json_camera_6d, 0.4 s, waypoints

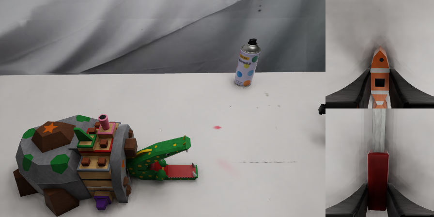R 474 68 565, 5 73 68, 94 20 -29, 20. L -484 222 461, 5 74 67, -20 -65 73, 20. Camera 471, -5 -73 -68
{"right": {"position": [0.474, 0.068, 0.565], "rotation": [0.346, -0.652, 0.675, 0.937, 0.198, -0.289], "gripper": 0.020}, "left": {"position": [-0.484, 0.222, 0.461], "rotation": [-0.979, 0.169, -0.116, -0.199, -0.649, 0.734], "gripper": 0.020}}

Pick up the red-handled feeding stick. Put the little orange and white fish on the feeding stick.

{"right": {"position": [0.439, 0.032, 0.531], "rotation": [0.155, -0.714, 0.682, 0.987, 0.089, -0.131], "gripper": 0.008}, "left": {"position": [-0.450, 0.154, 0.438], "rotation": [-0.996, 0.080, 0.034, -0.036, -0.735, 0.677], "gripper": 0.007}}
